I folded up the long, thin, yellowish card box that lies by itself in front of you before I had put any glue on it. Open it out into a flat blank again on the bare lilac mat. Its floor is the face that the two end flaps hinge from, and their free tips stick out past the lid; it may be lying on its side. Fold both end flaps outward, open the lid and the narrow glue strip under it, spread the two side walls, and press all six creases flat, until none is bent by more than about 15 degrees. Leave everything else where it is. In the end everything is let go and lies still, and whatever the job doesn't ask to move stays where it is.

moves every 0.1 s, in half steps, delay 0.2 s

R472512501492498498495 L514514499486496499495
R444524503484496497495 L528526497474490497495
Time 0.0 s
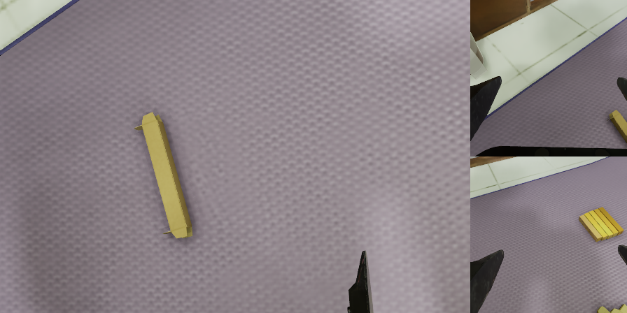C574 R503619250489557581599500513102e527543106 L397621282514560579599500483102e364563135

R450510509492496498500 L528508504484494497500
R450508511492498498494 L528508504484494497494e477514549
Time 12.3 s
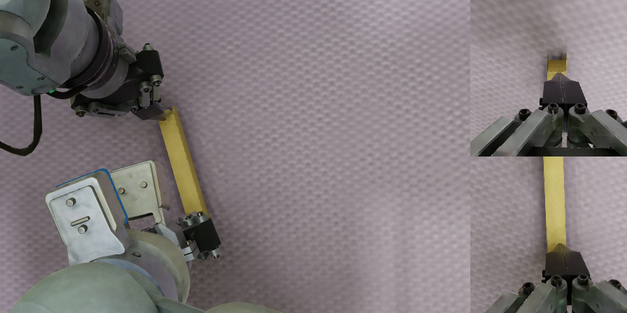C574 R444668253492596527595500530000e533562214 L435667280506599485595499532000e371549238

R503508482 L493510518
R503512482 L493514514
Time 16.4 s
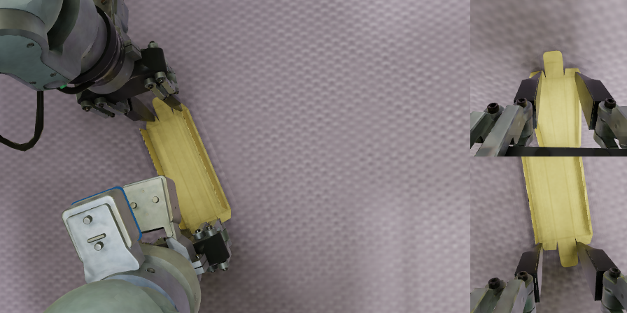C574 R445672250491596527596500530033e532564213 L434672282505599485595500531031e375549239

L504496502
L502498502
hold
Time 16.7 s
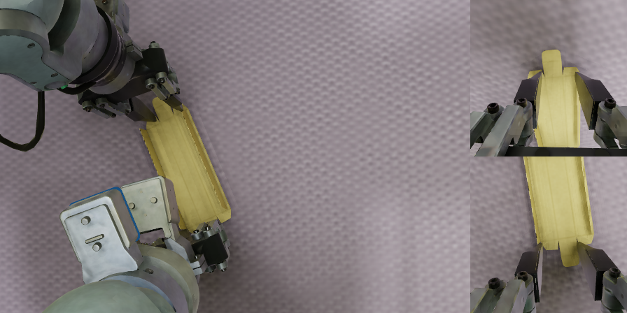C574 R444672250491596527595500530033e532564213 L434672281505599485595500530031e375549239

hold
hold
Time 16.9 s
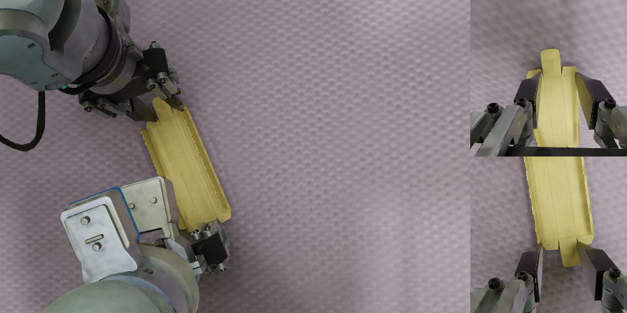C574 R444672250491596527595500530033e532564213 L434672282505599485595500531031e375549240

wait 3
R508500504500488500485 L496500498500488500486
R517500509500474500485 L490500495500474500486
R515500521500482498489 L493502484498482500489
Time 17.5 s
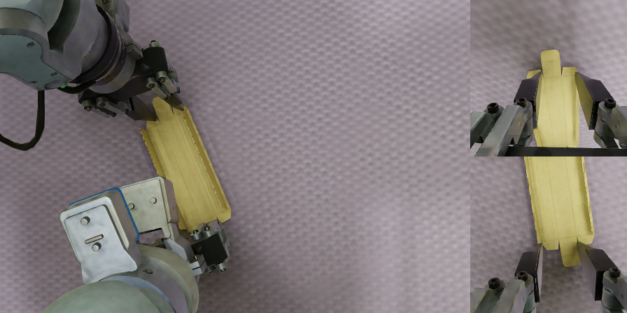C574 R444672250490596527595501532031e533563213 L434672282505599485595500532030e375549239

R503498524 L503504478
R489500521 L511502477
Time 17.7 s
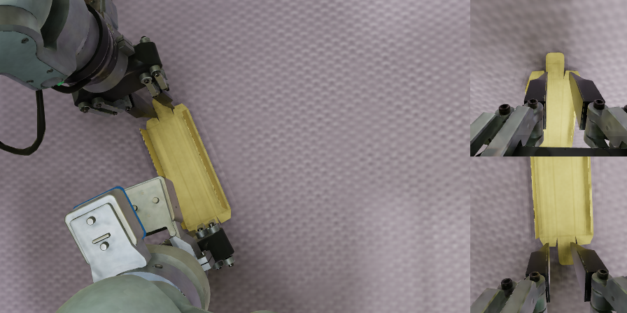C574 R446672251489596525592500540020e535561215 L433672282506599486591500541019e373549238

R491502523 L507504478
R497500518 L503504484e497514484
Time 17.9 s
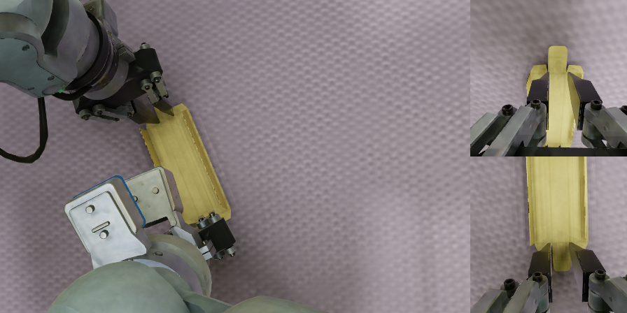C574 R445672252489596525591500541018e534561216 L434672280507599486591500542017e372549238

R501502510502502500508e497490516 L499508490500502500508e501516486
R502508506500500500508e497490516 L502512492498500498508
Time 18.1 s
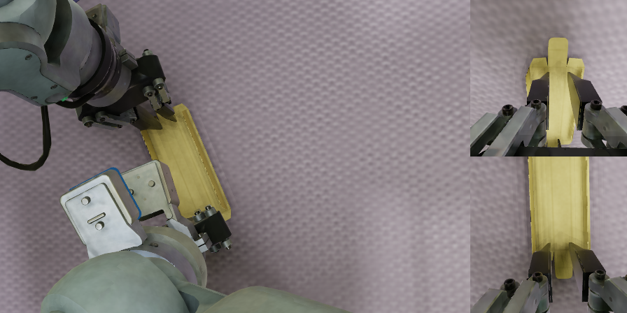C574 R444672254489596525591500541018e533561217 L434672279507599486591500542017e371550237

R502508506500498500518 L500510494498500500518
R506508506500500500514 L500508496500500502514
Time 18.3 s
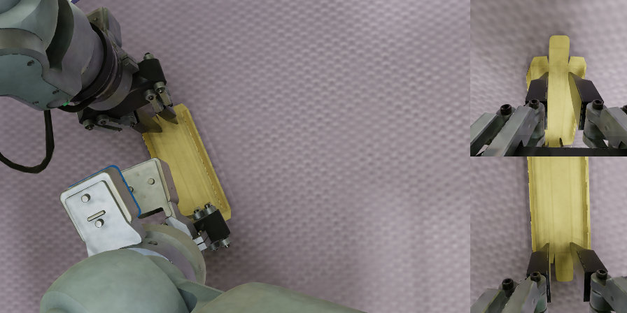C574 R444673254488596525592501540022e533560218 L434672278507599486591499541021e372551236

R510508505502502498519 L496506496500500502519
R514508507502502498514 L494508494498500502513
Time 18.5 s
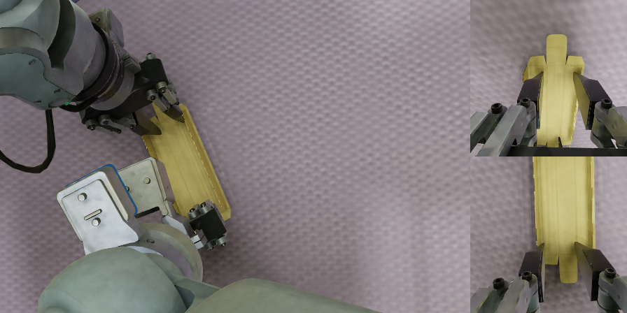C574 R443673254487596525591502541032e532560219 L435673278508599486591499542031e372552236

R518510507500502496518 L492508492498500502517
R518510505500502496512e501492510 L492508492498500502512
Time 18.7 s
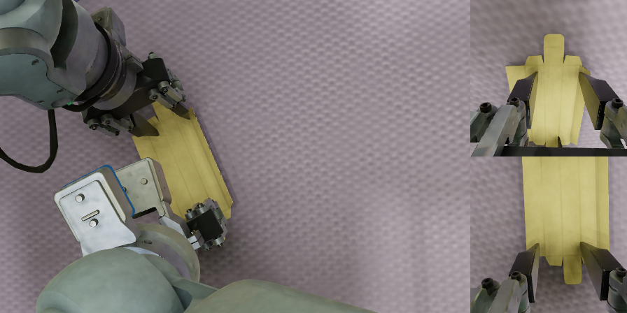C574 R442672254487596525591502541043e532560219 L435673278507599486591499542041e372552236

R518510505500502496514e501492512 L490510493500502502514
R520512507502500496509 L492510494500502502509
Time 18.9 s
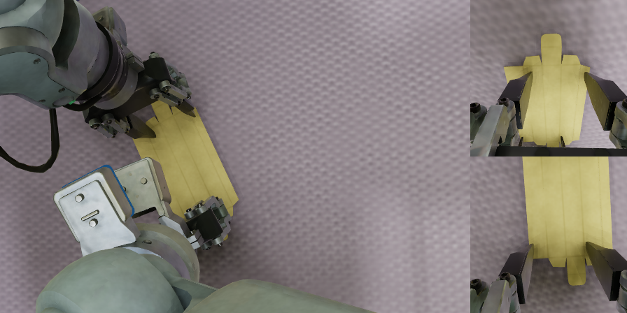C574 R442673254487596525591502541053e532560219 L436673278508599486591499542051e373552236

R520510507500500496506 L492508492498500502506
R520510505 L490508493
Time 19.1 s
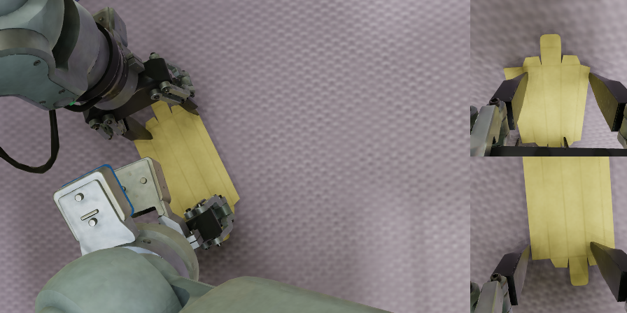C574 R442673254487596525591502541061e531559220 L436673279508599486591499541059e373552236

R520502505 L490500493
R518494505 L492492494
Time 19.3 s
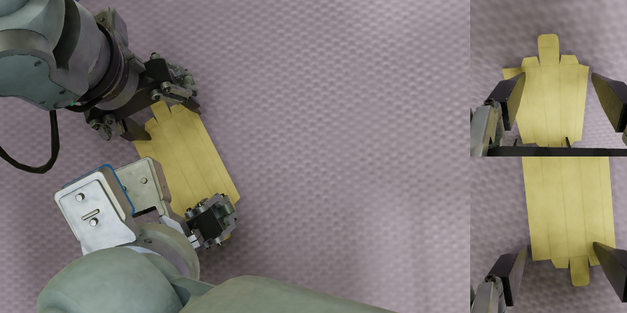C574 R442673254487596525591502541064e531559220 L436673278508599486591499541062e373552236

R516496503 L496494496
R502496504 L508496500
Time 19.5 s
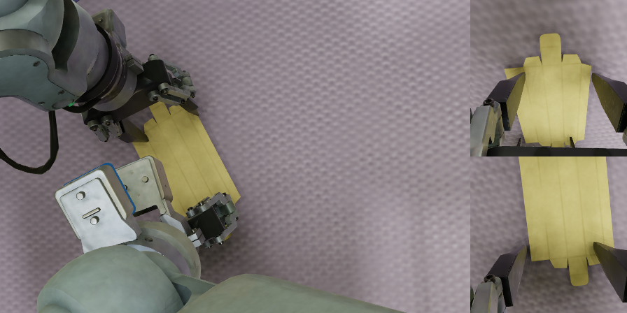C574 R443673254488596525591501541064e532559220 L434673278507599485591500541062e372552236

R500498504 L508496502
R502498506 L506496502
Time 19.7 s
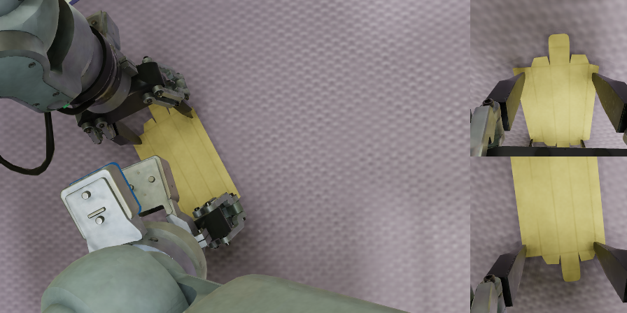C574 R444673254488596525591500541064e532559220 L433673277506599485591501542063e372551235

R502498506 L506496502
R502498506 L506496502
R502500504 L506498502
L504498502
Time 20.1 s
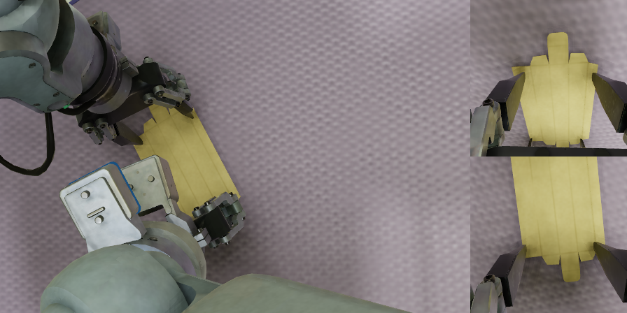C574 R444673254488596525591500541064e532559220 L434673277506599485591501541063e372551235

hold
hold
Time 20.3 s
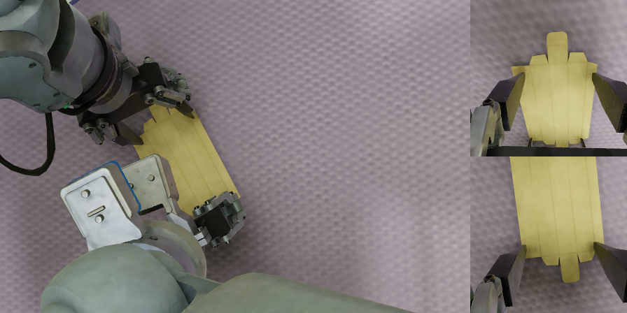C574 R444672255489596525591500541064e532559220 L434672277506599485591500541063e372551235

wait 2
R502472500502500500516 L500472504500500500514
R504446498502500500516 L500444506500500500514
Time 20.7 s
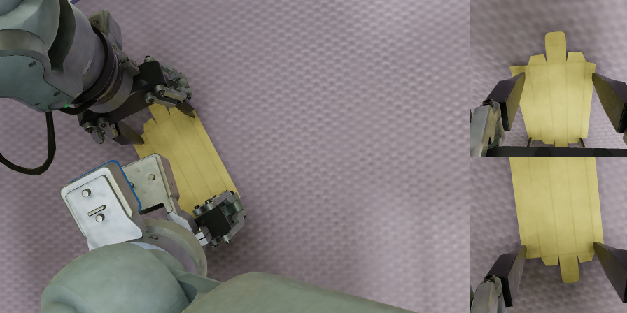C574 R444672255488596525591500541064e533558220 L434672277506599485591500542063e371551236

R498422494500500502526 L501422512502502498525
R496412492500500502518 L503414510502502498518
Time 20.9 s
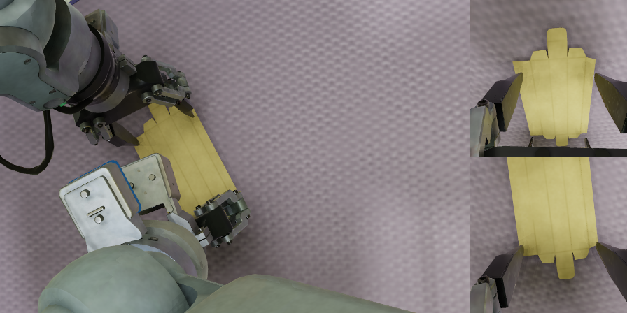C574 R446669255489596526591499540073e534558221 L434669277506599485591501542071e370550236

R494416494500498502517 L502420508502500500519e470488496
R492424494500498502508 L504428508502502498511e478494495
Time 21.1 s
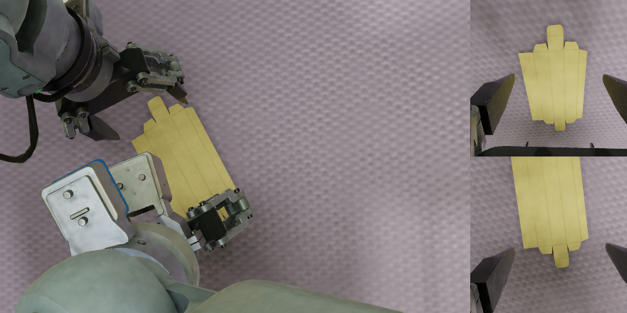C574 R446662254489596525592499540088e537556221 L433661278506599485591501542085e366548236

R496456498 L504462502500500498506
R496484498 L500490500
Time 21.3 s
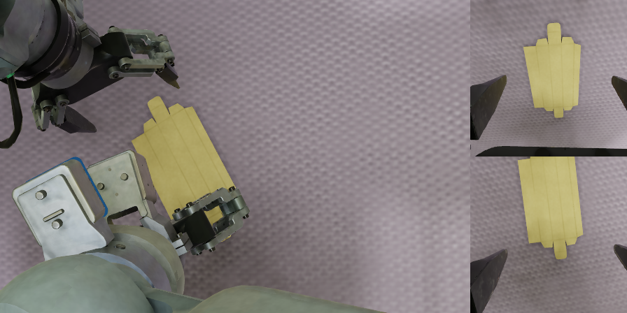C574 R446654253489596525592500540098e540554222 L434653280506599486591500542096e363546236

hold
hold
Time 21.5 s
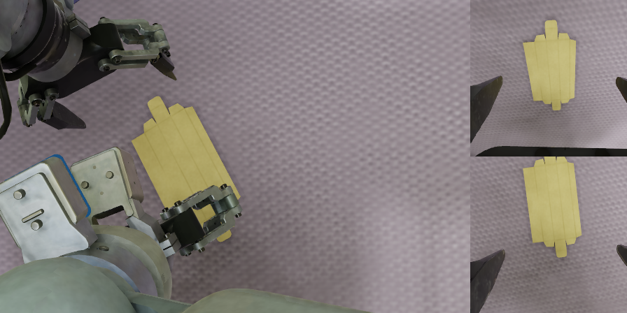C574 R445650254488596525591500540100e541553222 L434650280507599486591500542100e362546236

hold
hold
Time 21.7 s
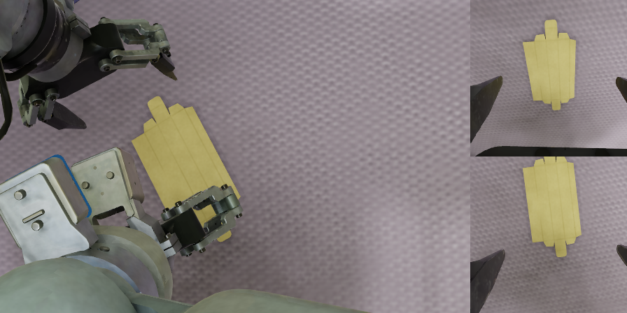C574 R445650254488596525591500540100e541553222 L434649280507599486591500542100e362546236

hold
hold
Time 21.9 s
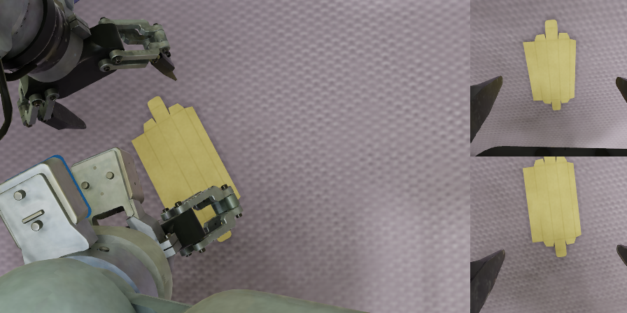C574 R446650254488596526591500541100e541553222 L434649280507599486591500542100e362546236

hold
hold
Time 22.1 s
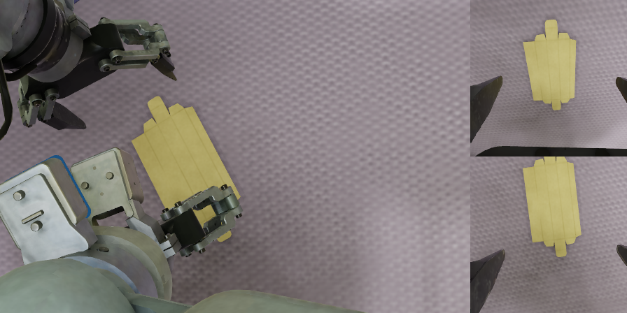C574 R446650253488596526591500541100e541553222 L434649280507599486591500542100e362546236

hold
hold
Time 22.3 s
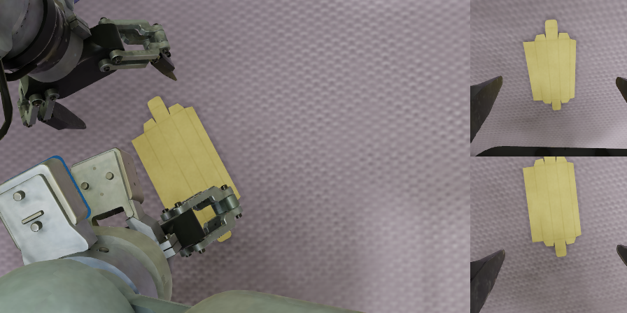C574 R446650253488596526591500541100e541553222 L434649280507599486591500542100e362546236

hold
hold
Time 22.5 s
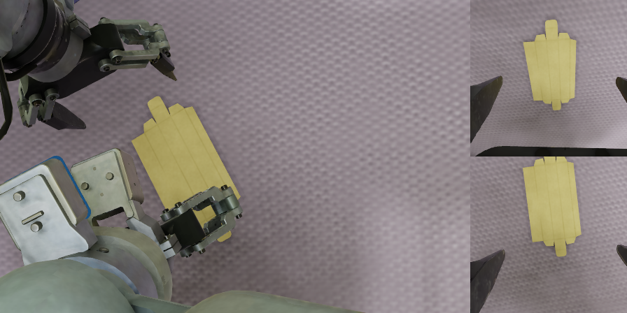C574 R446650253488596526591500541100e541553222 L434650280507599486591500542100e362546236

hold
hold
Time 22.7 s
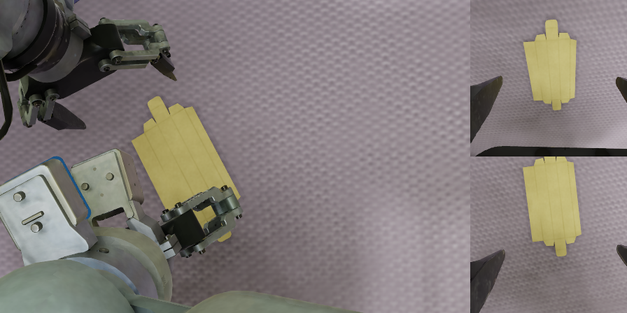C574 R446650253488596525591500541100e541553222 L434650280507599486591500542100e362546236

done
